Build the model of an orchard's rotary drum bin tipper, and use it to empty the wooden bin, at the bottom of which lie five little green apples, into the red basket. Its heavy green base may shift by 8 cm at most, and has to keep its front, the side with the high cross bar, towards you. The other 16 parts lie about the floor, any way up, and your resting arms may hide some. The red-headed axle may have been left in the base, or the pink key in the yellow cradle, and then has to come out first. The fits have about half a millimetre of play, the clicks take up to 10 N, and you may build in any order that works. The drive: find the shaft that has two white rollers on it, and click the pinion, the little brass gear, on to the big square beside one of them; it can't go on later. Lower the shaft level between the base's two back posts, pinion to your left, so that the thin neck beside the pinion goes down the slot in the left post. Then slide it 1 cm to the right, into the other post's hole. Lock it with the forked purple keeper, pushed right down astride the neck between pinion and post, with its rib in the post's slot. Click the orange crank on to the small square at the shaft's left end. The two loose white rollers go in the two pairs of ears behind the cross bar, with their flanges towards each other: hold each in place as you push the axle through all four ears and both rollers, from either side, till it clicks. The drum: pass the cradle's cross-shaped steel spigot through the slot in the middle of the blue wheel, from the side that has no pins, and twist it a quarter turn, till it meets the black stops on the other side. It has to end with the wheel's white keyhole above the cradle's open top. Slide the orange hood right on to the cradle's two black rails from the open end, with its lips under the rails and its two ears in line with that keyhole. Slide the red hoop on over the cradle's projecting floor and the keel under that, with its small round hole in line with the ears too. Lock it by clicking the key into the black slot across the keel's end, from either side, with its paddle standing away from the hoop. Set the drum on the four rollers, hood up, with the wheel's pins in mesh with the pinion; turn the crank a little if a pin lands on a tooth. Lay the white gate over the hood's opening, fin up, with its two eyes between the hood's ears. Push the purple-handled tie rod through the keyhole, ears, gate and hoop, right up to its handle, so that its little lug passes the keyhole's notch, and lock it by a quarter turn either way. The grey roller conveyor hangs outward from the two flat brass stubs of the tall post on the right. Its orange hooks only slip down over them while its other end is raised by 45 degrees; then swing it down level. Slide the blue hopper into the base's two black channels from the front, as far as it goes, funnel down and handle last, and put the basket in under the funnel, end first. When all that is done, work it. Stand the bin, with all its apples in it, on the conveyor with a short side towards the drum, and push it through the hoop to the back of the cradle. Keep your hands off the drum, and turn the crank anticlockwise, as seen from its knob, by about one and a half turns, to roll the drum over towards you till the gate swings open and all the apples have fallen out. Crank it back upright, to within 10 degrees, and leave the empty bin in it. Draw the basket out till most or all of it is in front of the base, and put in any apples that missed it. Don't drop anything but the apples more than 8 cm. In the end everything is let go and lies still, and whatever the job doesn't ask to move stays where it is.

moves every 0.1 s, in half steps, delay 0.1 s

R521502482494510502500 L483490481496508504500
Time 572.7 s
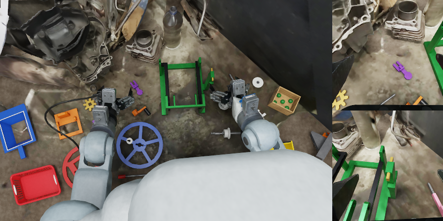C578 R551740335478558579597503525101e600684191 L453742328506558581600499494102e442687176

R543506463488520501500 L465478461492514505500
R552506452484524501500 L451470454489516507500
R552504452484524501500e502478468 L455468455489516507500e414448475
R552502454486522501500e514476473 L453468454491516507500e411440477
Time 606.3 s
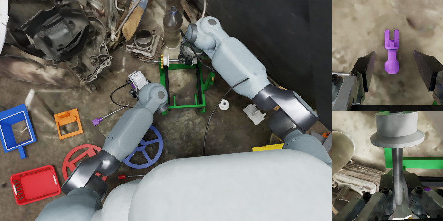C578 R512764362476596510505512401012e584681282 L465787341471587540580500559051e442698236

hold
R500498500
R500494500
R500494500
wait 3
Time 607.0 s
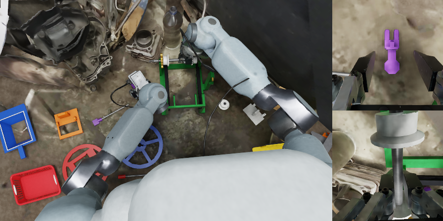C578 R512763362476596511505512401012e584681282 L465787341471587540580500559051e442698236

R500500498498500498490
R500500498498500494490
R498504500
R496508498
R498510498
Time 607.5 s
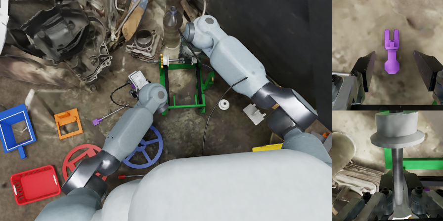C578 R512763362478597510505512401012e583680283 L465787341471587540580500559051e442698236

R498510498
R498512498
R500500500
R500500500
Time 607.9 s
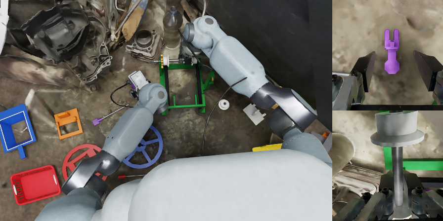C578 R512764362478597510505511401012e583681283 L465787341471587540580500559051e442698236

hold
hold
R500498500
R500494500
R500494500
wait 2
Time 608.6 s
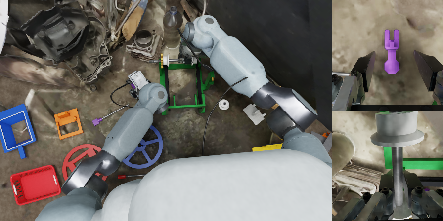C578 R512763362478597510505511401012e583680283 L465787341471587540580500559051e442698236

hold
R502500500498500498490
R504500498496502494490
R502504500
R498508500
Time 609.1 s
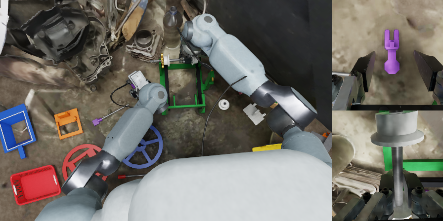C578 R512763362480598509505510401012e582680284 L465787341471587540580500559051e442698236

R500510500
R498510500
R500510500
R500512500e504496502
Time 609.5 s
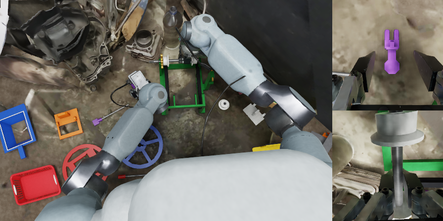C578 R512764362481598508505509401012e581680284 L465787341471587540580500559051e442698236

R500512500e506496502
R502508500
R500510500
R500516500
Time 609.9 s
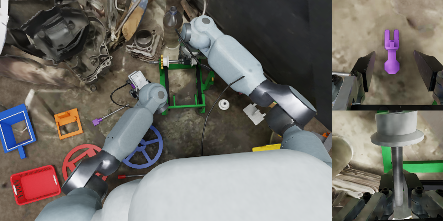C578 R512766362481598508505510401012e582679285 L465787341471587540580500559051e442698236

R500514500
R502512500
R500510500
R500508500
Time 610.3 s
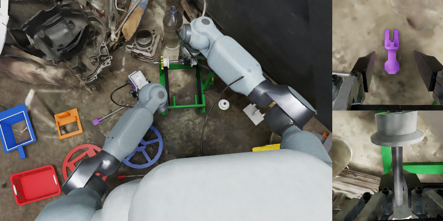C578 R512767362481598509505510401012e581679285 L465787341471587540580500559051e442698236

R500508498
R500506498
R500504498
R498504498
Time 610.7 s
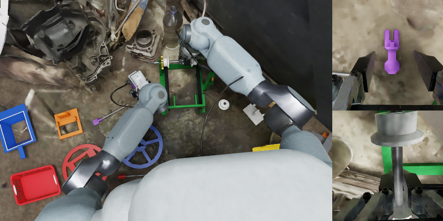C578 R512768362481598509505510401012e581680285 L465787341471587540580500559051e442698236

R498504498
R498504498
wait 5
R504500500
R506498500
R508498501
R508498501
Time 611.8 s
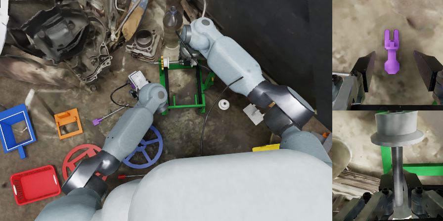C578 R512768362481598509505510401012e581680285 L465787341471587540580500559051e442698236

R510500501
R512500501
R514500501
R514500501
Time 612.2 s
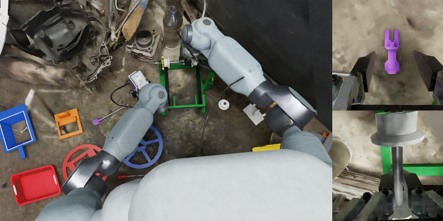C578 R513768362480598508505510401012e581680284 L465787341471587540580500559051e442698236

R512500501
R510502503
R510502503
R512502503
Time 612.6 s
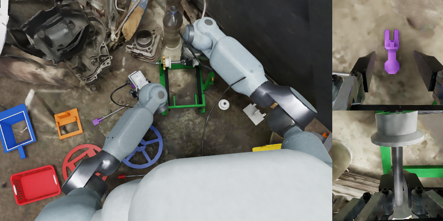C578 R514768362481598508505510401012e582680284 L465787341471587540580500559051e442698236

R510502503
R510502503
R510502503
R510502503
R510502503
R508502503
R508502503
R506502502
R504502500
R500502498500500500490
R500502500500500500517
R500502500500500500517 Le495498510
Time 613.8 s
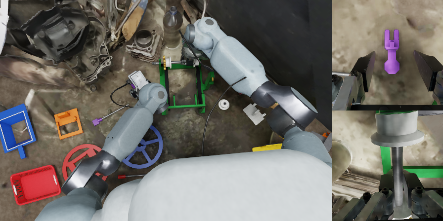C578 R515768362480598508505510401012e583680284 L465787341471587540580500559051e442698236

R500502498500500500514 Le495498510
R500502496
R500502496
R498502496
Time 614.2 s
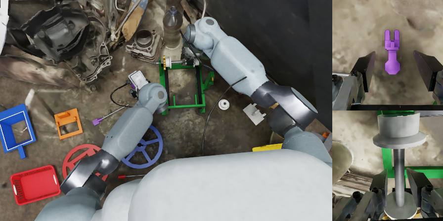C578 R515768363480598509505510401027e583680284 L465787341471587540580500559051e441698236

R498502496
R498502496
R498500496
L491518507500500502500
L487534515
L483538513
L485532509e492492525
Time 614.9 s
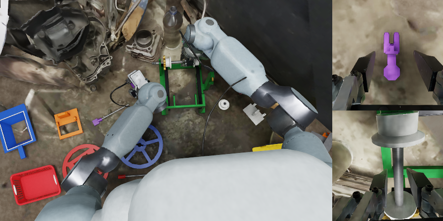C578 R515768362480598509505510401027e583680284 L464790343471587540580500559051e442697238

L489526509e490492525
L489520509
L492518505
L494516504
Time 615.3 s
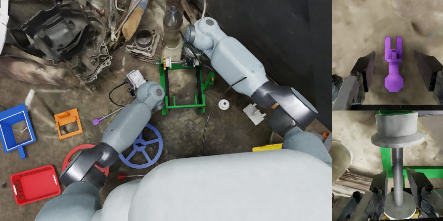C578 R515768362480598508505510401027e583680284 L462795345470587540580500559051e441696242

L498512504
L498512504e491494517
L498514504e491492519
L492510505
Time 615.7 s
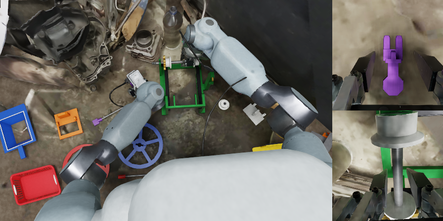C578 R515768362480598508505510401027e583680284 L462797345471587539580500560051e441696244

L494508502500502502460
L498504500500502502460
L498502500500500500460
L498502500500500500476
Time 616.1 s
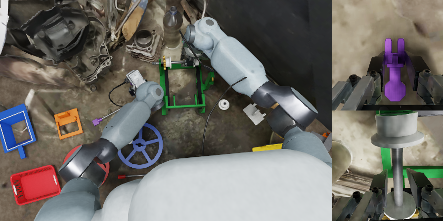C578 R515768362480598508505510401027e583680284 L461798346470587540581501559025e440695246

L498502500500500500476
L498502500500500500476
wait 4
R506472498
R512442495
R506450502
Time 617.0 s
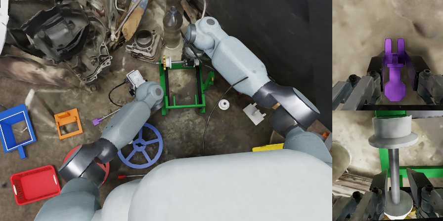C578 R516765361481598507505508400027e585679284 L461798346470587540581500559026e440695246

R498458498510490499500
R499460484516480495500 Le489494511
R498464474521474492500 Le487492513
R490470467523472492500
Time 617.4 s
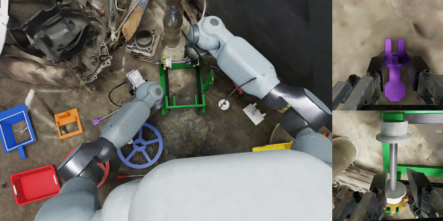C578 R518757359483598514514516402027e592678282 L461798347471587540581500559026e439695247

R489472465525470492508
R493470465525470492508
R491470465525470492506
R489470465525470492500
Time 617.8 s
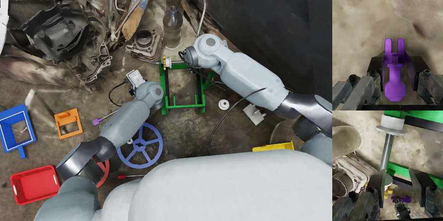C578 R517751353486595527534531411034e600677278 L461798347470587540581500559026e438694247

R489472465523470492500e530500472 Le491494511
R491470465523470492500e530502472 Le489492511
R491472463523472492500 L502470496
R491472465523470492500 L504440496
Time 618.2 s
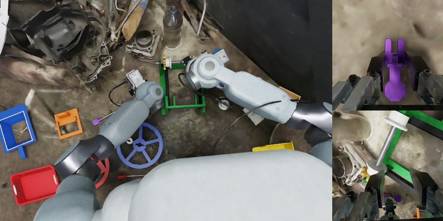C578 R517746347485590541553542426035e607676273 L460798346470587539581501559026e437693248

R490482475512480497500 L514450507
R494482477514482495500 L530456502503492482490
R496476476521476492500 L533454486500484470490
R493474461521472492500e530492474 L537442489505482466490
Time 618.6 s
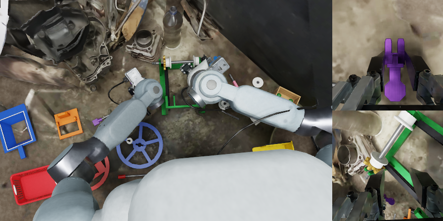C578 R516741342483585550566547442035e613674271 L463789344474589537578496563026e433693245

R491472463523472492500e532492472 L543440489505480466490
R491474461523470492500 L543442485505480466490
R493474461523470492500 L541440489504482468490
R495474462523472492500 L539440487504482468490
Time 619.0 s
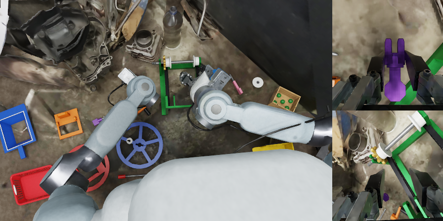C578 R516736336477577560579550465035e620671266 L470779340491593536565478573026e429694238

R491474461521472492500 L541440487505480466490
R491474461521470492500 L537442485505480466490
R493474463523470492500 L537442485504480468490
R497476462523472490500 L537440487504480468490
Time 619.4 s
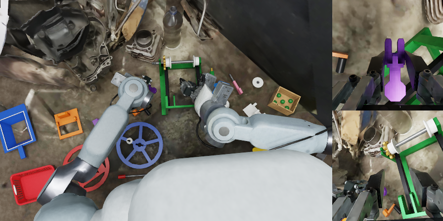C578 R515730329469568567587549491035e626666263 L478769336507593537547464581026e428695229

R495476462521472490500 L539440487505480466490
R493476461521472492500 L539440487505480466490
R495476463523472492500e528476472 L539440485503480466490
R497478462521472490500e528476472 L537440485504480468490
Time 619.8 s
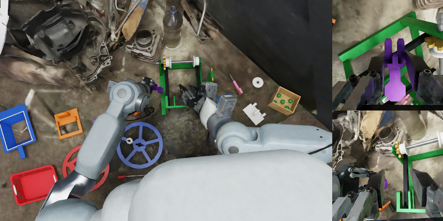C578 R514725323461559570589543513035e632661260 L485760332522589540528456585026e429696221

R497478464521472490500 L535440487504480468490
R495474465523472492500 L537440483503482466490
R497478464521472492500 L535440487504480468490
R500490476511484493500 L519462493503488482490
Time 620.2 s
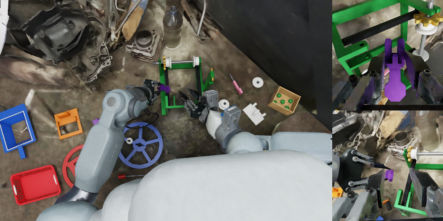C578 R513719316449549571586531541035e637655256 L494748328538581545501451587026e433696210

R501498492 L519468493503490484490
L518462495504486480490
L523462490502488480490e504496468
L510476497503492488490e489494487
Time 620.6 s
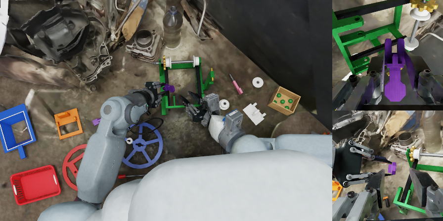C578 R513718313447548570585528545035e639652255 L499741326545575549487451586026e437696203

L506480498503494492490
L513480493501494490490
L512476497503494490490
L508480499503494492490e493496489
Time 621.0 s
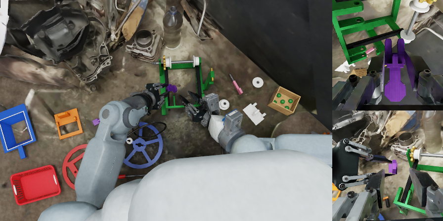C578 R513718313447548570585528545035e639652255 L501738324548571552480452585026e436696200

L506480500503494492490e486494493
L508482499503496492490
L510482497501496492490
L506484498502496494490
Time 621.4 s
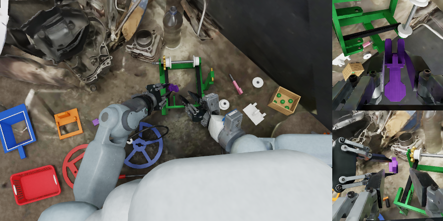C578 R513718314447548570585527545035e639653255 L503735324550568553474453584026e436695198

L502488502
L500492502e490498501
L500492504e490498505
L500492504
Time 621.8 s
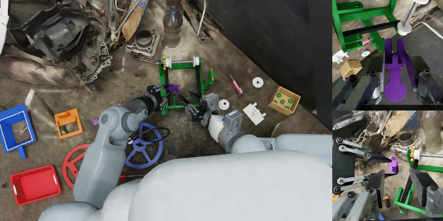C578 R513718314447548570585527545035e639653255 L503735323550567554472453584026e436694197

L502492504
L500492506
L500492506
L500492504
L500494504
L500494504
L500494504
L500494504
L500494504
L500494502
L500496502
hold
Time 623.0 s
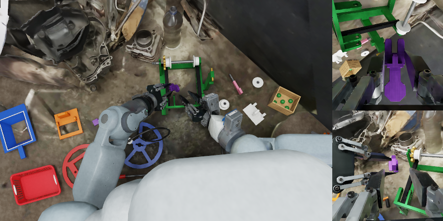C578 R513718314447548570585527545035e639653255 L503734323550567555472453583026e435694197

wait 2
R487512515504502496500
R478522524507504492500
R478524524505504492500
R486520525
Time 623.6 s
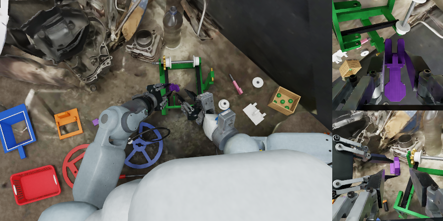C578 R510720316449548572586524545035e635658257 L503734324550567555472453583026e435694197

R490516523
R495514520
R495512514
R495510514
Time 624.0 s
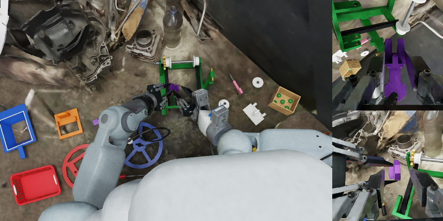C578 R507723320450548572587522545035e632661259 L503734324550567555472453583026e435694197

R497508510
R497508510
R495508512
R495508512
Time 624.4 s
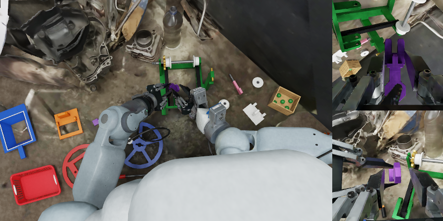C578 R506724322450548572587522545035e631662260 L503734324550567555472453583026e435694197

R499506508500502500465
R502504502500502500465
R504502502500500500476
R506504502500502500494
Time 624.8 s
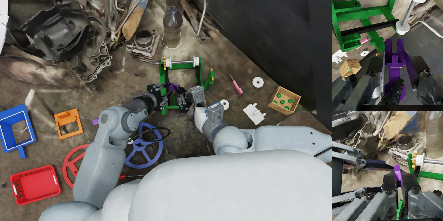C578 R505724323450548572587523545007e630663261 L503734324550567555472452583026e435694197

R506504502500502500494
R506504502500502500494
R506504502
R506504502
R506504502
R506504502
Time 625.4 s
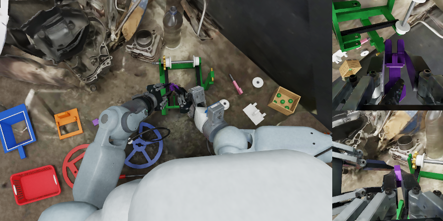C578 R505724323450547573587523545007e630663261 L503734324550567555472452583026e435694197

R506504502
R504504502
R504504502
R504504502
R504504502 L500500500500500500526
R504502502 L502500500500500500526
L502500500500500500522
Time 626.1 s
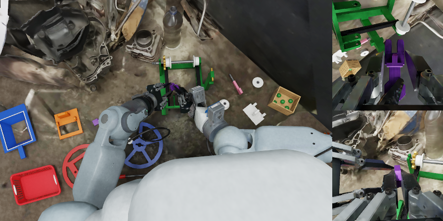C578 R506725323451548573587522544007e630663261 L503734324550567555472453583036e435694197

R492496495 L502500500500500500507
R492496495 L489482487
R492496495 L476464472
R494496496 L467462465502504502500
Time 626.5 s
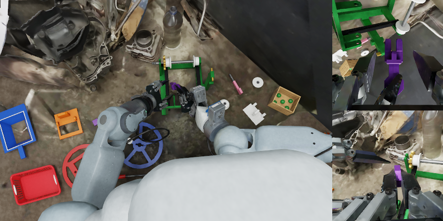C578 R507725324452548573587522543007e630663261 L502733323550567555471453583050e435694196

R494496496 L466470467504508504500
R488504523490506493494 L473494480509520511500
R482512549483512487494 L481514489515528517500
R473500570485514489494 L482530495515530519500
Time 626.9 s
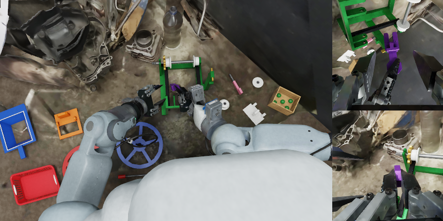C578 R506728324454553572589522541007e628664262 L496727317552567554480449583050e427690192

R478506573483514487494 L484534495513532517500
R480506573483514487494 L482536497513532517484
R480504577483516487494e426530545 L480536496513530519484
R480508575483516485494e421530542 L482536495513530517489
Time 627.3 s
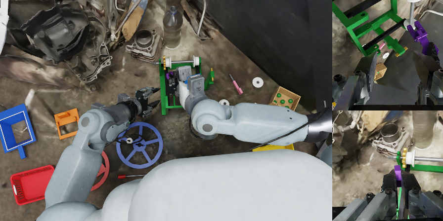C578 R501730338469568566595517527007e614671274 L492734316555568548509438578042e416685196

R480508573483516485494 L484534497513532517500
R484510575483516485494 L480538496513532519500
R484510575483516487494 L482534497513530517500
R486512575481516485494 L482536495513530517500
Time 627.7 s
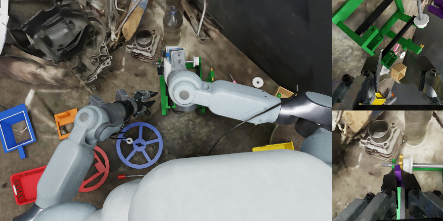C578 R497733349482578559598511517007e599675282 L489739316556570544531433568035e410682200

R486514573481518483494 L482536495513532517500
R492530554491512489494 L482536495513532517500
R500550528496504496494 L480536495513530519500
R509542509 L483536493513530517500
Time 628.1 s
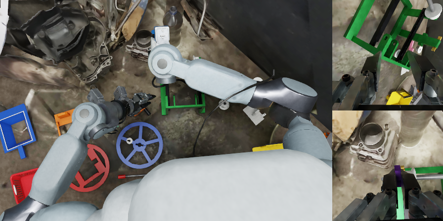C578 R493738362495586551600503506007e582674291 L485747315556574538556433549035e404679205

R502516500e503486512 L484534495513532517500e457468539
Re505480516 L480536495513532519500e452462547
R502496504 L480536495513532519500
R502496504 L485536491513532517500
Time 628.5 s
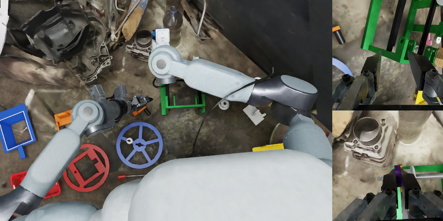C578 R494742362496587550600502505007e582672292 L482753314554577533573437527035e397674213

L483536493513530517500e471470540
R500496502 L481536493511530517500e466464546
Re505482514 L478536494513532519500
Re505480516 L481536493513532519500
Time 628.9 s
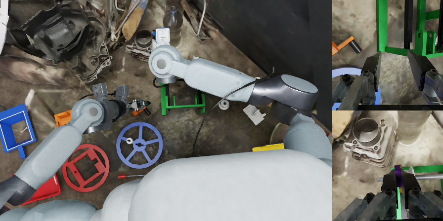C578 R494742362496587550600502505007e582672292 L478760314551580530584445503035e392669220

R500496504 L481536491511530517500
L481534493511530517500e481470543
L478534494513530519500e478466549
L476534496515532519500
